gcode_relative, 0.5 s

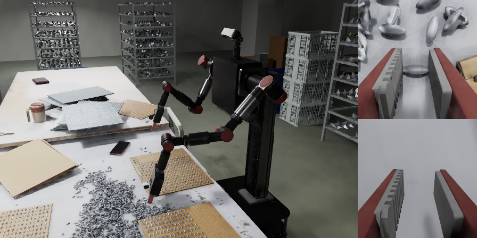R 432 -294 104, 33 -11 -94, -30 -95 0, 21. L 633 369 13, 29 -9 -95, -30 -95 0, 18. Camera 938 1617 888, -32 -88 -34, -94 34 0

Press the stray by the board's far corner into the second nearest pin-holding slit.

T1 G91 G1 X0.0 Y0.0 Z0.0 A0.0 B0.0 C0.0 S21.3
T2 G91 G1 X-1.8 Y-1.4 Z2.7 A0.0 B0.0 C0.0 S15.0
